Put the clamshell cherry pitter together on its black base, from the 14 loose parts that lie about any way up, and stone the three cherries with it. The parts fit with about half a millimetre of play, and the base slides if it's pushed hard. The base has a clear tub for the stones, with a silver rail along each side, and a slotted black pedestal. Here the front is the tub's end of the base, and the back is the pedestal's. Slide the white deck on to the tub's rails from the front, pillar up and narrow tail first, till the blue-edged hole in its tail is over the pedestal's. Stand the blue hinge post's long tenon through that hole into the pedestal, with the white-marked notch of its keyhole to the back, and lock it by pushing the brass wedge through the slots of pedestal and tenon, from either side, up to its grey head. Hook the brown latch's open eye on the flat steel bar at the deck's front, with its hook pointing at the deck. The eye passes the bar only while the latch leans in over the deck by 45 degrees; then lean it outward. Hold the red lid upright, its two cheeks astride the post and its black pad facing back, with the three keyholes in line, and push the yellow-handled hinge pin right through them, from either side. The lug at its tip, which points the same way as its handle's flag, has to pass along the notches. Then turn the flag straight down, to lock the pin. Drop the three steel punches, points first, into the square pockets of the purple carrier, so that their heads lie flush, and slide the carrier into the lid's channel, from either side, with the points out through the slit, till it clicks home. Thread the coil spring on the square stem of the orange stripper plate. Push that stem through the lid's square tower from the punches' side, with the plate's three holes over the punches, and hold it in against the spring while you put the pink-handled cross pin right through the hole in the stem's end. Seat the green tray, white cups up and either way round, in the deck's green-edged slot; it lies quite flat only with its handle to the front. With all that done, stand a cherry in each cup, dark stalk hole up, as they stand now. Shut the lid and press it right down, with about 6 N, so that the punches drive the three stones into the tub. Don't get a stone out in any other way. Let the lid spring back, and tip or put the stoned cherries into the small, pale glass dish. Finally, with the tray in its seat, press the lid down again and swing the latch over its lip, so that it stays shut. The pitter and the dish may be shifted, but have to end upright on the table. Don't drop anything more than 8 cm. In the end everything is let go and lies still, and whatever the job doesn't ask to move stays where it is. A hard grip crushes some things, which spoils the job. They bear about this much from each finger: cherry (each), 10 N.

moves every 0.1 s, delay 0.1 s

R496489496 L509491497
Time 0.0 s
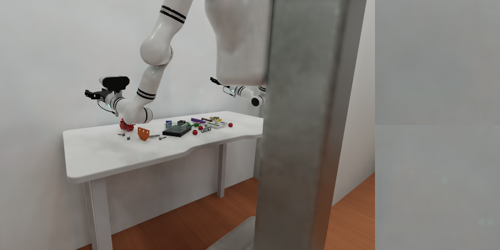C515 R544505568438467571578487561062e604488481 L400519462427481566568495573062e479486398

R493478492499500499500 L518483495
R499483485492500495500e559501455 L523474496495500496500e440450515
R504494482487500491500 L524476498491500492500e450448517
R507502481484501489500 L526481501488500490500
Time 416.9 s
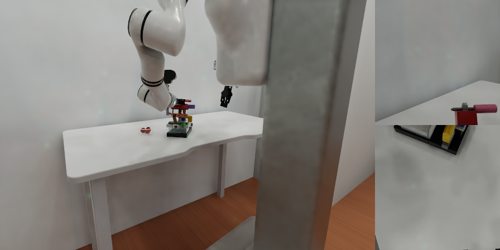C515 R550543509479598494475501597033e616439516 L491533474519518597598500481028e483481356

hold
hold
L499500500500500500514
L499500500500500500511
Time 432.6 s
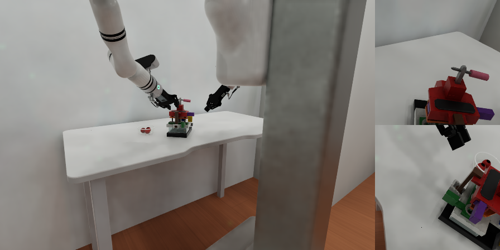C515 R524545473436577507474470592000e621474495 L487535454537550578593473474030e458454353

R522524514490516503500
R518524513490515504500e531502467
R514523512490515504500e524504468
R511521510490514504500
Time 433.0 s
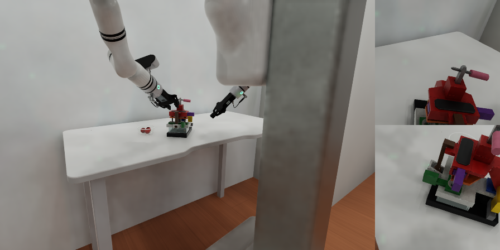C515 R531554480434574511497483598000e634475485 L487535454537550578593473474030e458454353

R505511504493508503500
R502510504494507503500
R499510506493509504500
R501511505493509503500
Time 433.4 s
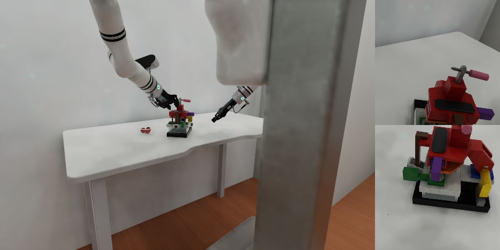C515 R532559483432572513511493599000e637476478 L487535454537550578593473474030e458454353

R499505501495505502500
R498505501497503501500
R497505503498502501500
R496505503498502501500
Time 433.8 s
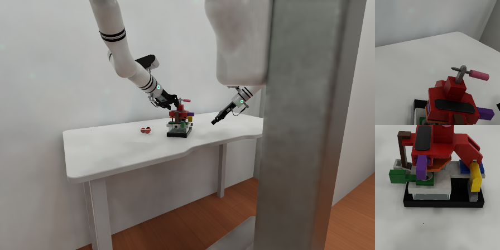C515 R531562484431571513516498599000e637478476 L487535454537550578593473474030e458454353

R496504503498502501500
R495504503498502501500
R497503502
hold
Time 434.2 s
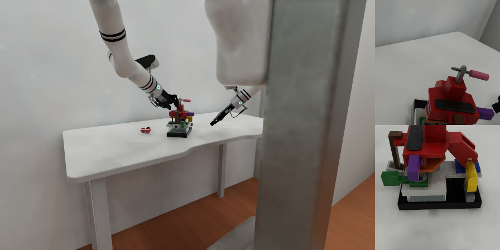C515 R530563486430571513518499598000e635479476 L487535454537550578593473474030e458454353

hold
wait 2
R487502503
R474504505
R467503506
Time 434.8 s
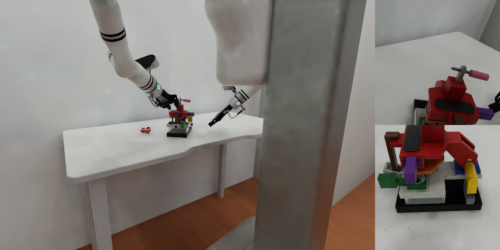C515 R525564487431571513519500598000e631481478 L487535454537550578593473474030e458454353

R470503505
R476502504
R482501502
R486501502
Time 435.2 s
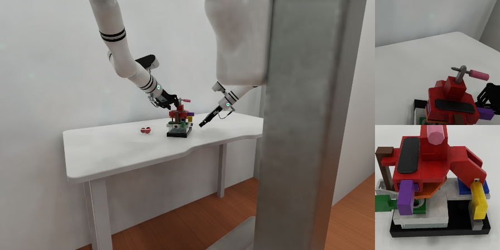C515 R515565488430570513518500598000e622484481 L487535454537550578593473474030e458454353

R488501503
R490501502
R494501501
R495500501
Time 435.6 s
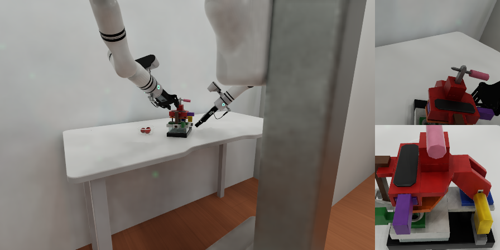C515 R511566489430570513518500598000e618485482 L487535454537550578593473474030e458454353

R494500502
R496500501
R497500501
R497501501
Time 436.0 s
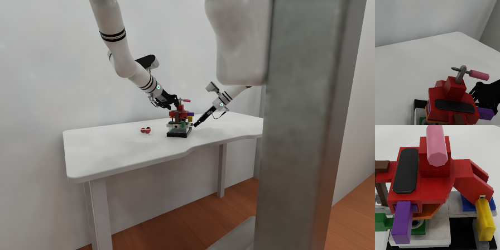C515 R509566490430570513518500598000e616485483 L487535454537550578593473474030e458454353

R495500501
R495500501
R496499500
R498499500
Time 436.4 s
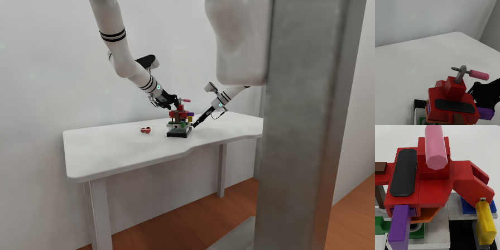C515 R508566490431571513518500598000e615485483 L487535454537550578593473474030e458454353

R498498500
R498498500
R498498500
R498498500
R498498500
R498498500
R499498500
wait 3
R505499498
R511500497
R521501496
R530503496
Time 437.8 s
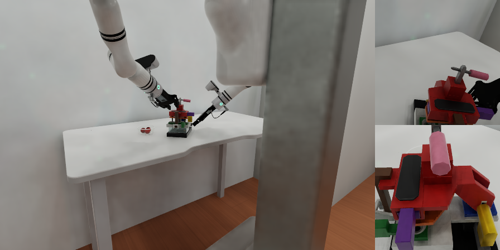C515 R510564489429569513518501598000e619485482 L487535454537550578593473474030e458454353

R533504495
R531504496
R528504497
R523504497
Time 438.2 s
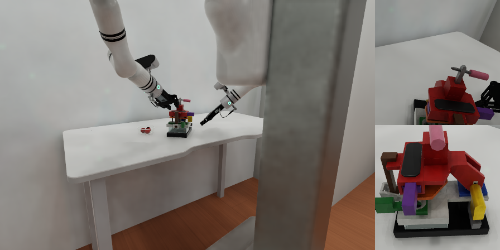C515 R520563487429569513518500598000e627482479 L487535454537550578593473474030e458454353

R519504497
R516505497
R515505497
R514505497
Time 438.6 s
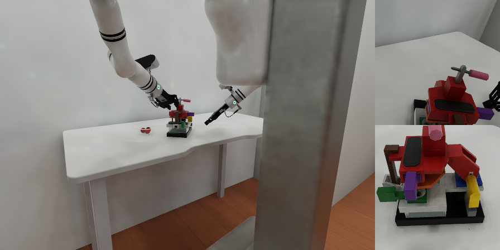C515 R524562487429569513518500598000e631481478 L487535454537550578593473474030e458454353

R513504497
R513505497
R513505497
R510505498
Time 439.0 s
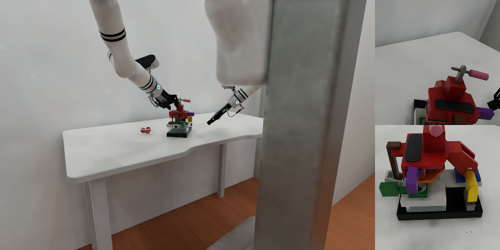C515 R527562486429569513518500598000e634480477 L487535454537550578593473474030e458454353

R507505499
R506505499
R506505498
R506505498
R506506498
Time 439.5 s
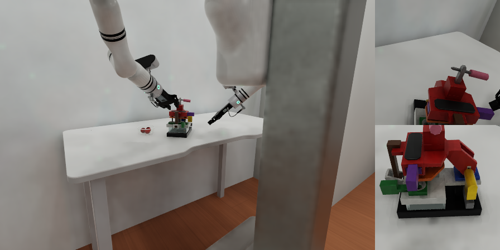C515 R528562486429570513518500598000e634479477 L487535454537550578593473474030e458454353

R505505500
R503503500
R502502500
hold
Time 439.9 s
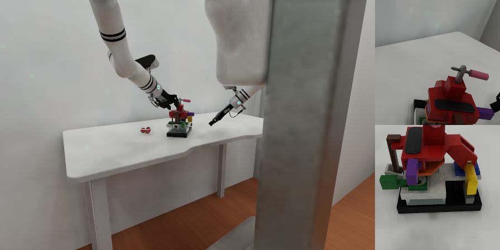C515 R529563486430570513518500598000e635479476 L487535454537550578593473474030e458454353

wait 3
R502493499500501500535
R505487499500501500535
R506484499500500500525
R507485499500500499507
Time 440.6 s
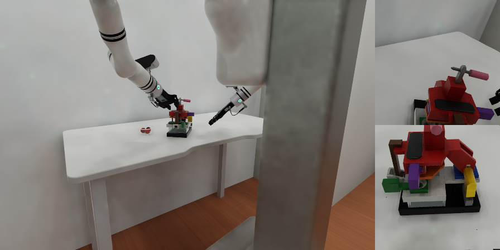C515 R530560485430570513519500598030e636478476 L487535454537550578593473474030e458454353

R504491499
R502498500
hold
hold
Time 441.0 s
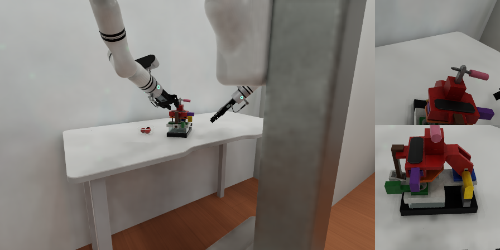C515 R531557485431571514519500598034e638476477 L487535454537550578593473474030e458454353

hold
hold
hold
hold
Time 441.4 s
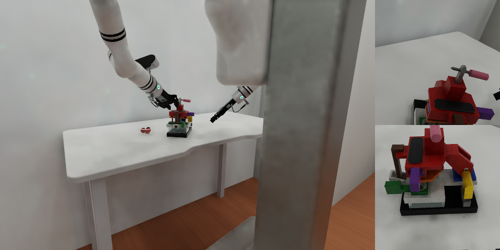C515 R531557485431571513519500598034e638476477 L487535454537550578593473474030e458454353

hold
hold
hold
hold
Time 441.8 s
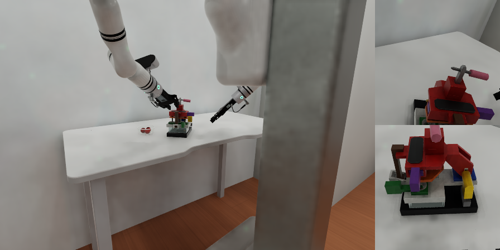C515 R532557485431571513519500598034e638476477 L487535454537550578593473474030e458454353

hold
hold
hold
hold
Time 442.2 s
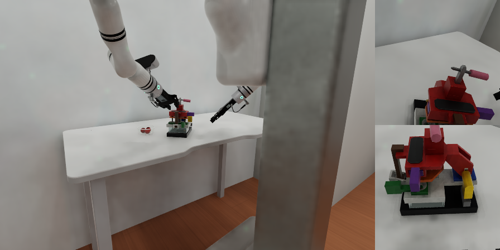C515 R532557485431571513519500598034e638476477 L487535454537550578593473474030e458454353

done
